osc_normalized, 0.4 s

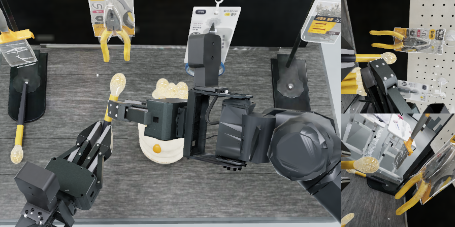R 503 100 222, 37 80 -47, 44 -59 -67, 30. L 470 136 190, 92 -38 -6, -38 -92 5, 12. Camera 153 29 875, 47 -1 -88, 3 -100 3

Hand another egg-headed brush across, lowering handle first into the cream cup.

[0.037, 0.088, -0.051, 0.007, 0.004, 0.001, 1.00, 0.000, 0.000, 0.000, 0.000, 0.000, 0.000, 1.00]
